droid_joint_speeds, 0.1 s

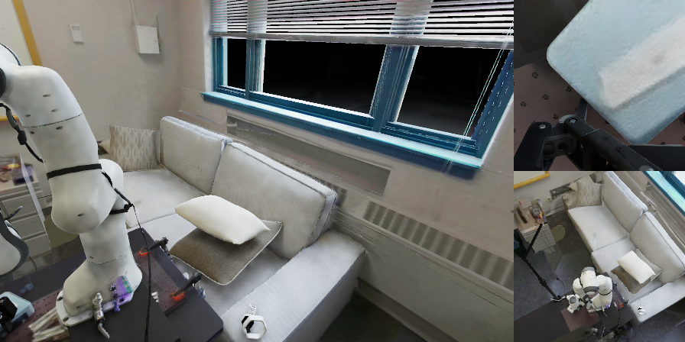R joints 149 11 9 -168 -32 176 -62, -301 71 354, 0 1 -100, 94 -33 0, 86. Camera -98 -675 1058, 65 62 -44, 71 -70 5

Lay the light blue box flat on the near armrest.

[-0.39, -0.01, 0.03, -0.01, 0.18, 0.00, -0.12, 0.00]
